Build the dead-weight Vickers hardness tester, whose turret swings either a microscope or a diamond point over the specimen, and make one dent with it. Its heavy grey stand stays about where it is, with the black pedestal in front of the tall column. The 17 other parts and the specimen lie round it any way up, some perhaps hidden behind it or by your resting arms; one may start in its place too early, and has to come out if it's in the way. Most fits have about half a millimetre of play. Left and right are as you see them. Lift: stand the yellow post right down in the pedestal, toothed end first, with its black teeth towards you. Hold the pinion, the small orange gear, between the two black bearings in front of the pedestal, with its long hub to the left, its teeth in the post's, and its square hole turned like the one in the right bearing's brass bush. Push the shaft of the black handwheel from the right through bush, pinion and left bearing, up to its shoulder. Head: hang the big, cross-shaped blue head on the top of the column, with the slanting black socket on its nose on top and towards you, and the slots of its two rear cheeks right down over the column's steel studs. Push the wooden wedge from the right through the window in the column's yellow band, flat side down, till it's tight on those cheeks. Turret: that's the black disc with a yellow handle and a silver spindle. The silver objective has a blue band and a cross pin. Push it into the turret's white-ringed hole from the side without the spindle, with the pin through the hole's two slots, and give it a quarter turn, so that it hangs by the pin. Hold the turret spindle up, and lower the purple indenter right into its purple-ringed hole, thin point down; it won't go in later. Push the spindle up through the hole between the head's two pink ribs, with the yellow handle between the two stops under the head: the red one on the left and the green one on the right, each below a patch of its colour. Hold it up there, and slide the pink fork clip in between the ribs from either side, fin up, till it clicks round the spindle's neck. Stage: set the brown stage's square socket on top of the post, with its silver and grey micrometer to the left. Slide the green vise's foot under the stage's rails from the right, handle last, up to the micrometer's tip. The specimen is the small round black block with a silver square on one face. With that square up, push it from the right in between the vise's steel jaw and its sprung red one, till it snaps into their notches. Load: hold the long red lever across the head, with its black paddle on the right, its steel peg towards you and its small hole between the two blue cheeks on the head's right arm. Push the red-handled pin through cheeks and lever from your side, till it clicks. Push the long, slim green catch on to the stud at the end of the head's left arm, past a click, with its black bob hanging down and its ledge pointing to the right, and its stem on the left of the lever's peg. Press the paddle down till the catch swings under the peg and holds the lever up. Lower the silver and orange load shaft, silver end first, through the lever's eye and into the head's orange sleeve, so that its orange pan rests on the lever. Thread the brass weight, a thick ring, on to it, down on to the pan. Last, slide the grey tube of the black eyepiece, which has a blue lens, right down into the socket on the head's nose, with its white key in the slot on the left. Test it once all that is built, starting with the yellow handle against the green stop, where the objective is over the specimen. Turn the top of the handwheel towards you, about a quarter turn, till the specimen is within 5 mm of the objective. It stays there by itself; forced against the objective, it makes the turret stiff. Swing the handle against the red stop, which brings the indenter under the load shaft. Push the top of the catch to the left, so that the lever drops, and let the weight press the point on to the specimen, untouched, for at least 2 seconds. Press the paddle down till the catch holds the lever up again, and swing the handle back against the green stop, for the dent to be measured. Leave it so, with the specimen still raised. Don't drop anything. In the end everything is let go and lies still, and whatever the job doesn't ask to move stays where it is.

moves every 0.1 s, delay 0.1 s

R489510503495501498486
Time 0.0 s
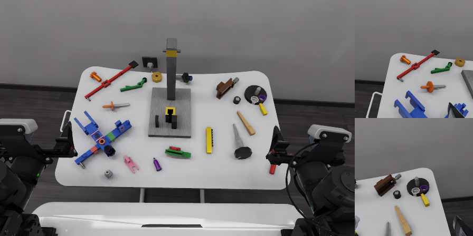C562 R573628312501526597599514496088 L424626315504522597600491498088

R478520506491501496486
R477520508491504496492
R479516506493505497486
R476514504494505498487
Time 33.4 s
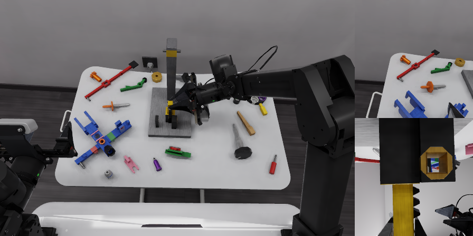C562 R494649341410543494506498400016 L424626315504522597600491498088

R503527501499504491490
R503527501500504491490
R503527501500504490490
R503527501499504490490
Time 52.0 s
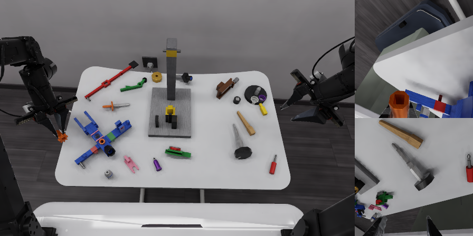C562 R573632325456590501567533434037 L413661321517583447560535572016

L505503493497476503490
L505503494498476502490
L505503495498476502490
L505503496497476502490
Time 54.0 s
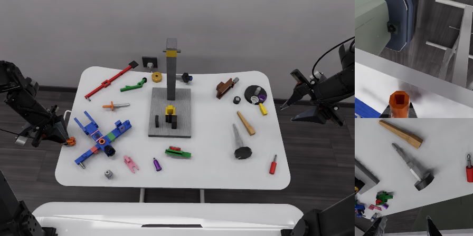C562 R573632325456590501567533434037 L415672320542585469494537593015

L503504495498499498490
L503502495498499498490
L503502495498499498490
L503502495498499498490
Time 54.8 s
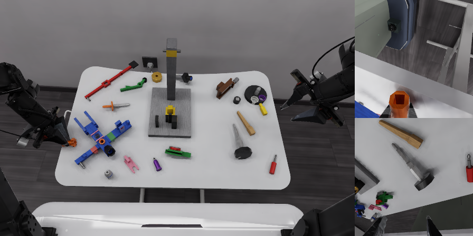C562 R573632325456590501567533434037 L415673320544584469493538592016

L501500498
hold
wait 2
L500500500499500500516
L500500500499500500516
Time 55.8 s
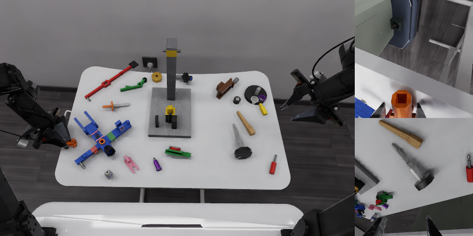C562 R573632325456590501567533434037 L416673319545583467493539592029

hold
L497496503
L494492505
L491484506
L489478504
L491481499506499501500
L494487495513498502500
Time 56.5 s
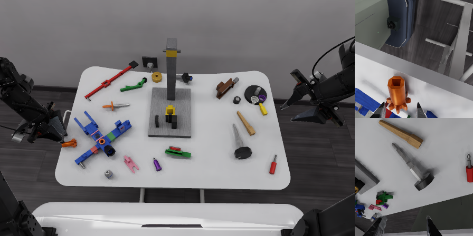C562 R573632325456590501567533434037 L413669322544585470492537593029

L495493495518498503500
L496495499519498502500
L497496501515498501500
L498499501515498502500
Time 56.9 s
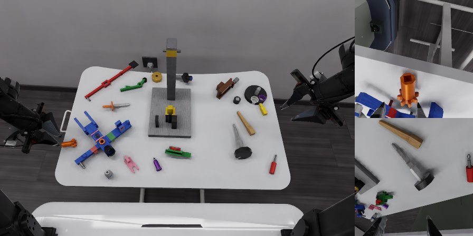C562 R573632325456590501567533434037 L411666319542590490488516598029

L500501499517498502500
L500500501512499502500
L499499505507500501500
L499499504
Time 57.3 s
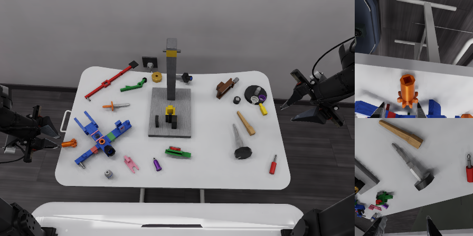C562 R573632325456590501567533434037 L411667318539592504485502599029

L501498501
L501498501
L501498501
hold
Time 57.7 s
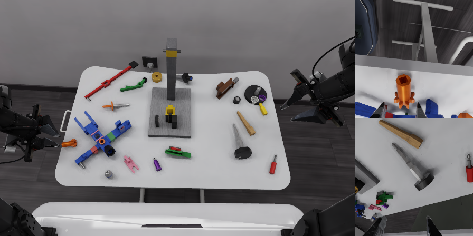C562 R573632325456590501567533434037 L411667319539592505486501599029

hold
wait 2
L504509500
L508519501
L508522501
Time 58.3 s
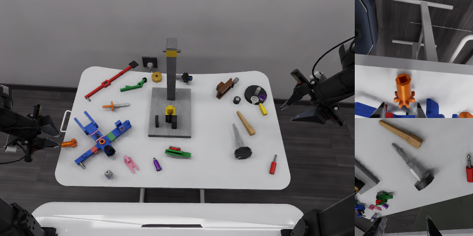C562 R573632325456590501567533434037 L412668318540592505487501599029

L506518502
L503511502
L502507501
L501504500
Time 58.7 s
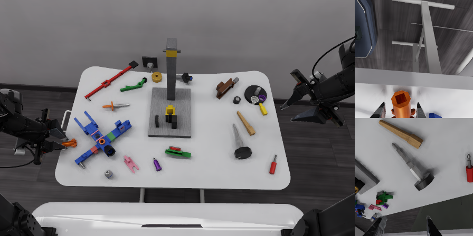C562 R573632325456590501567533434037 L414673319539592505487500599029

L501503500
L501503500
L501502500
L500501499
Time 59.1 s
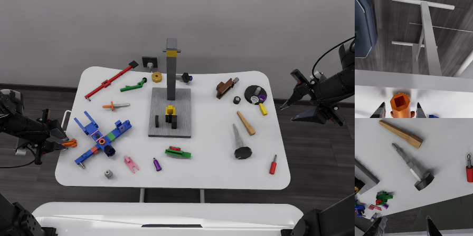C562 R573632325456590501567533434037 L414674319540592505487500599029

L500501499499500500470
L500501500499500500470
L500500500500500500483
L499500500500500500484
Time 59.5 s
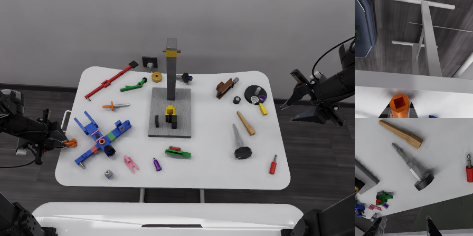C562 R573632325456590501567533434037 L414674319540592505486501599017

L499500500500500500484
L499500499500500500484
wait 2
L499489500
L499478500
L499470500
L499469498
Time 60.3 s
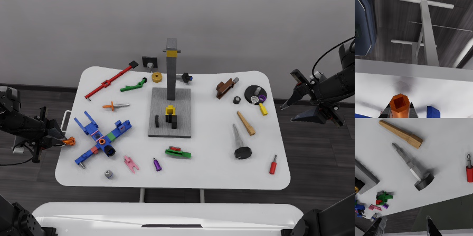C562 R573632325456590501567533434037 L414668320540592506486500599017

L500481497
L500492498
L500498499
hold
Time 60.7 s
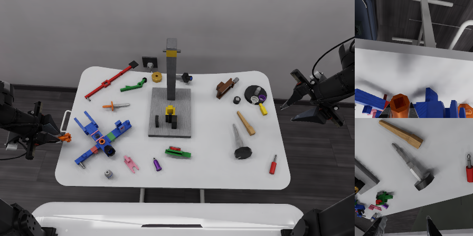C562 R573632325456590501567533434037 L414663319540591505486501599017

hold
hold
R495506494505496497505
R491513487510492493505
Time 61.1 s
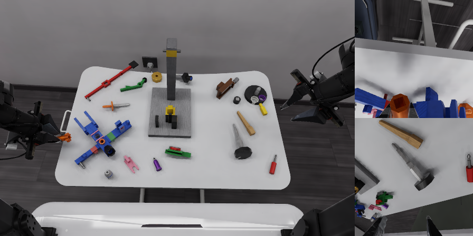C562 R573633324456590501568534435039 L414663319540592505486501599017

R489517487514490490507
R490519491516489489505
R489521493515489488507
R489521494515489488505
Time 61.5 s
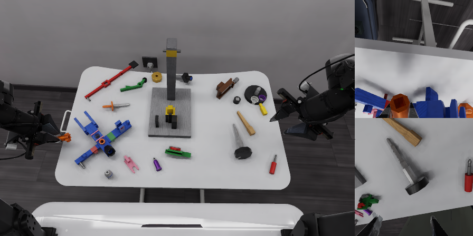C562 R568639318465593510578535448047 L414663319540592505486501599017

R490521496515489488507
R490520496515489487505
R490519497515489487507
R491518497515489487505
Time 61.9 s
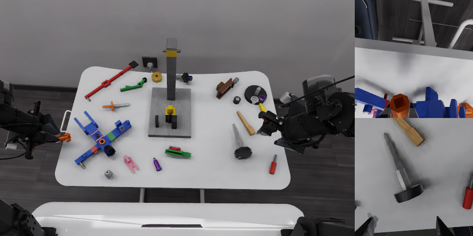C562 R562648312477595522590529469056 L414663319540592505486501599017

R491517498515490488508
R491516498515489488505
R492515498515489488500
R493515498515490488500
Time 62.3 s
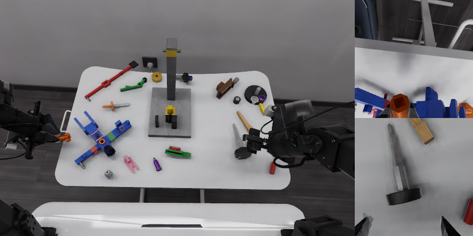C562 R558655309486593534597520487063 L414663319540592505486501599017

R494513499515490488500
R495511500514491489500
R497506503511494492500
R498505506508496494500
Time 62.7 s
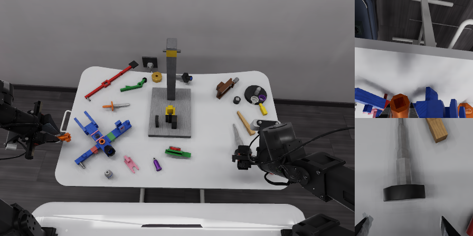C562 R555661306491589545600509502063 L414663319540592505486501599017

R499505507507497495500
R499506506506497496500
R500505507506498497500
R499505507505498497500
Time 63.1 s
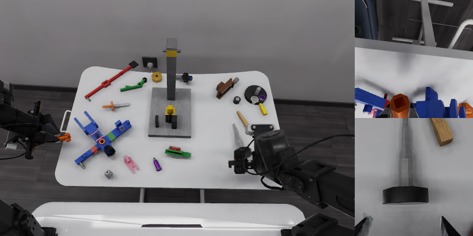C562 R554663306493587549600505506063 L414663319540592505486501599017

R499505506505498496500
R499504506505498497500
R501501505504499498500
R501499505503500499500
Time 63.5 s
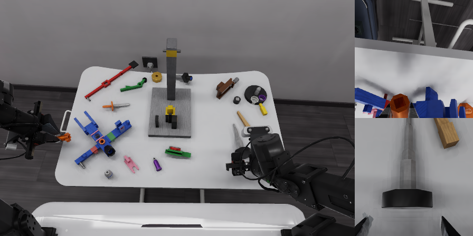C562 R554665307494585552600502509063 L414663319540592505486501599017

R501498504
R502499504
R502499503
R501499503
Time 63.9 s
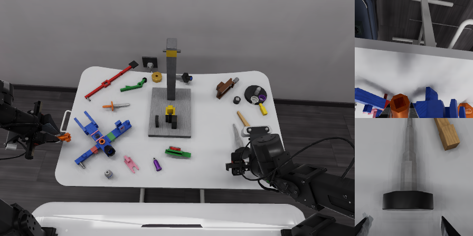C562 R554665307494585553600502510063 L414663319540592505486501599017

R501499503
R501499502
hold
hold
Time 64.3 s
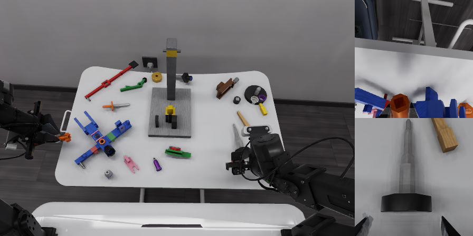C562 R554665308494584553600501509063 L414663319540592505486501599017

R499508507
R499517513
R498517514
R496511514
R496505510
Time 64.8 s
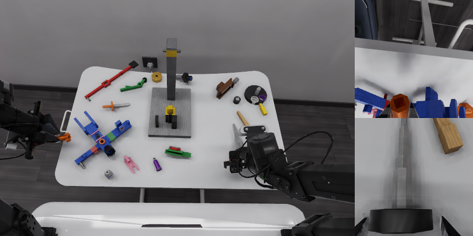C562 R554672311496585553600500509063 L414663319540592505486501599017

R497503505
R498501502
hold
hold
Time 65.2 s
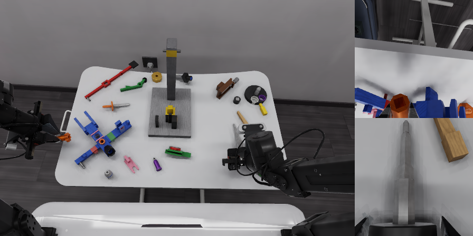C562 R554672313495584554600500509063 L414663319540592505486501599017

hold
hold
R499500499500500500460
R499500499500500500460
R500500500500500500460
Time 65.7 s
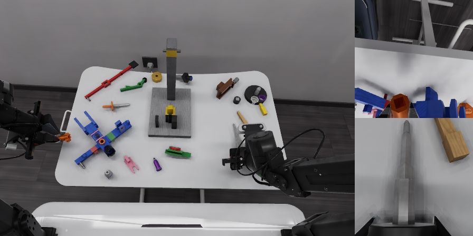C562 R553672313495584554600500509050 L414663319540592505486501599017

R500500500500500500460
R500500500500500500460
R500500500500500500460
hold
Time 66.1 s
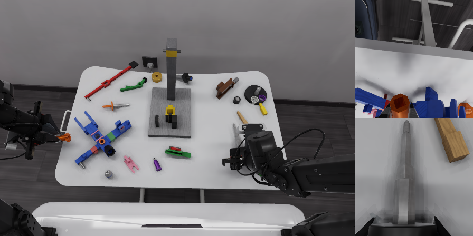C562 R553672313495584554600500509050 L414663319540592505486501599017

hold
R500489499
R500478498
R500472498
R502473496
R503484496
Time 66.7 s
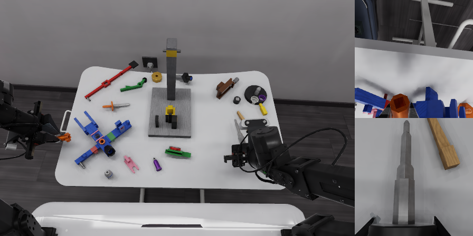C562 R553662313494583555600501510050 L414663319540592505486501599017

R502495497
R502501498
hold
hold
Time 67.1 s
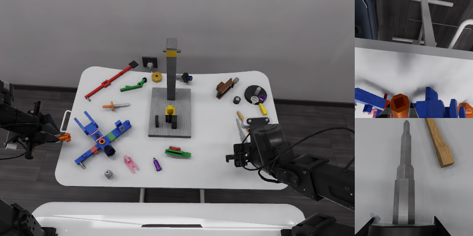C562 R553661312494584553599500510050 L414663319540592505486501599017

hold
R498500504503496499490 L512494495502498502490
R496501508505491497490 L525487490503497503490
R494502510506488497490 L532483489504496503490
R493501511507487497490 L533489493505495504490
R492500511507486497490 L535494496506496504490
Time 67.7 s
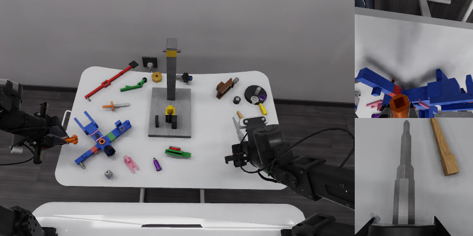C562 R552663314491582557598496521050 L424657315535593510485495599017

R492499511507486497490 L535496499506496504490
R492498510507486497490 L535498504506497504490
R492498510508486496490 L536501507507498504490
R492498509508486496490 L536502509508498504490
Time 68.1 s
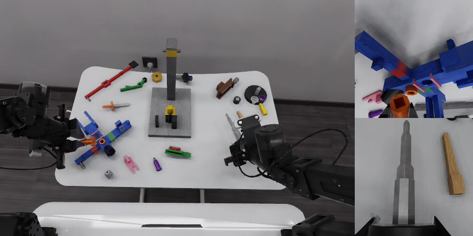C562 R550663318486578561593490535050 L438657314530594517485487598017

R492497509508486497490 L536501510508498503490
R492497509507486497490 L537501511508499502490
R491497510507486497490 L537501511507500502490
R490497509507486496490 L537502509507501501490
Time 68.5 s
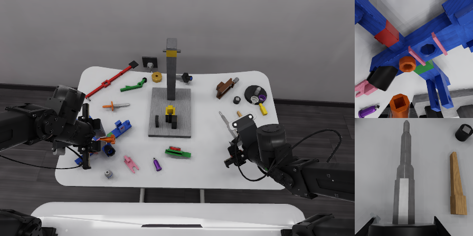C562 R548663320480574564587483546050 L451657316527593524487479597017

R490496509508485496490 L538501509507501501490
R490495509508485497490 L538501509507501500490
R490495510508486497490 L539501508507502500490
R490495509508486497490 L539502507507503500490
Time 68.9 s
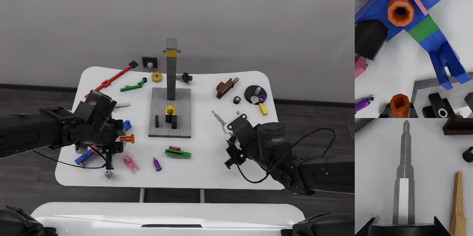C562 R546663323473571565576474559050 L466659318527592529493472596017

R490495509508486497490 L539502506507503499490
R490495509507485497490 L539503508506503500490
R490495509507485496490 L540504509506504500490
R490496508508485497490 L539504510506504500490
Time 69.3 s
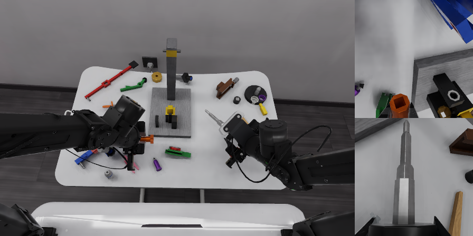C562 R543662326466567566565466568050 L481660319528590533499466594017

R489497508509483496490 L530503521504503500490
R488496509509482496490 L521502531503502500490
R490495508508486498490 L511502525
R490496507508485497490 L505502510
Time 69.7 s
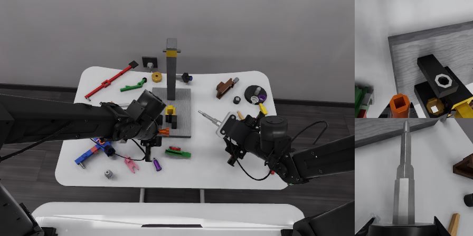C562 R541662329458564564550457575050 L489662328528589536501462593017

R490497508509482496490 L503501501
R488497509511479496490 L502500501
R489497508511479497490 L502500501
R489497508512479497490 L502500501
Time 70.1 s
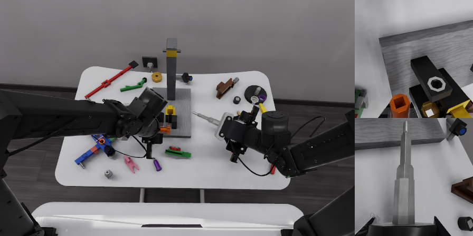C562 R538663333449561561532447579050 L489662328528589535502463593017

R489497508513479497490 L503500501
R489498507513478497490 L502500501
R489498506513478498490
R488498503510484499490
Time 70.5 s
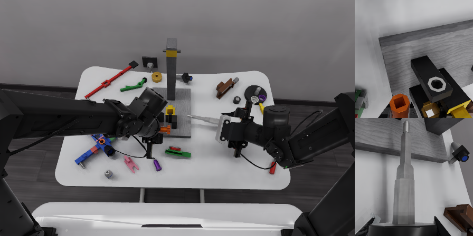C562 R536663337438555556511436576050 L489662328528589535502463593017

R487498500507489500490
R487497499505492501490
R488497499504493501490
R488497499503494501490
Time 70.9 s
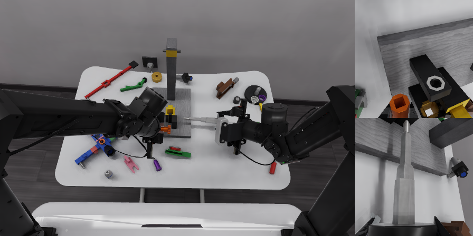C562 R533664337434553554504431572050 L490662328529589535502462593017

R488497499503494501490
R491497499502495502490
R495497498502496502490
R496497498501497502490
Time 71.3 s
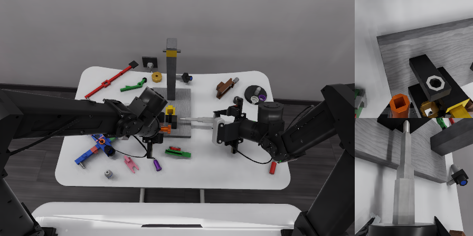C562 R531664338433552553501430571050 L490662328529589536502462593017

R496497497501497502490
R496498497501497502490
R497498497501498502490
R498498498
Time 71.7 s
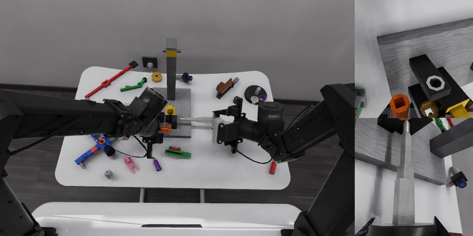C562 R530663338432551552501429571050 L490662328529589536502462593017

R498498499
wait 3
L500501501
L500501502501499501490
L500500503
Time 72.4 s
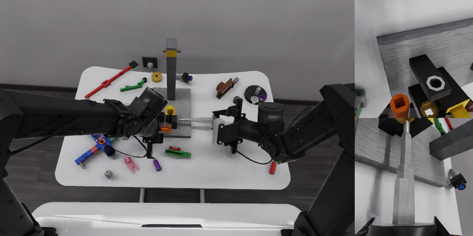C562 R530663337431551552501429570050 L490662328529589535502462593017

L499500505
L499500505
L498500506
L499500506
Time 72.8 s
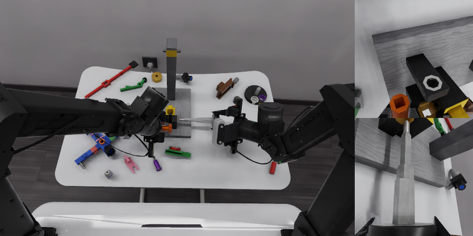C562 R530663337431550552501429571050 L491662329529589536502462592017

L499501505
L499500507
L499499509
L496498510
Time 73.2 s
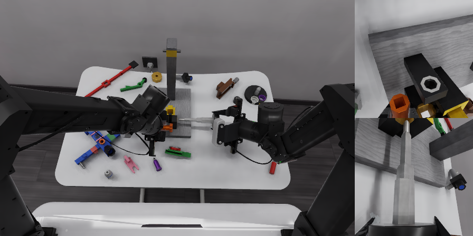C562 R530663337431550552501429571050 L491663330528590534504464593017

L495497511
L495497512503498500490
L495497512503497501490
L495497512503497501490
